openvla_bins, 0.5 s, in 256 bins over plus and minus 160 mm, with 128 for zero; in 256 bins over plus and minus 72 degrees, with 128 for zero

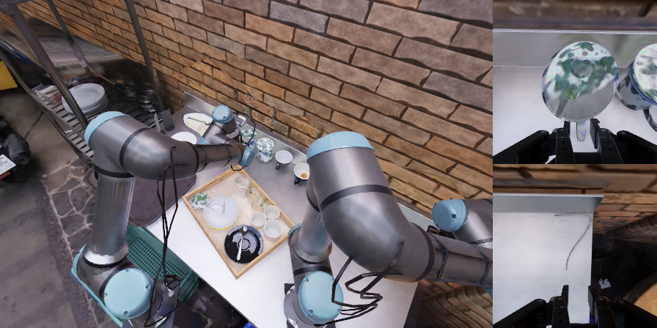R 623 285 806, -1 62 79, 79 48 -37, 30. L -32 -79 1214, 20 37 91, 80 48 -37, 30. Camera 958, 1 -62 -79

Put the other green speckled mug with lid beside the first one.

128 128 128 128 128 128 88 123 119 105 128 128 128 98
